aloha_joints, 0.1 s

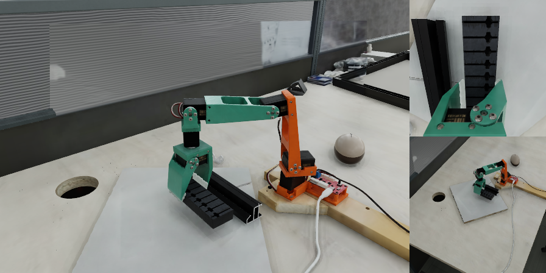R joints -19 4 -12 92 39, 159 69 60, 1 -2 -100, 65 76 -1, 36. Camera 26 490 348, 22 -88 -41, -97 -24 -1
[-0.329, 0.070, -0.209, 1.599, 0.686, 0.42]

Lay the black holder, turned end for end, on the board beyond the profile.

[-0.332, 0.115, -0.268, 1.614, 0.291, 0.00]
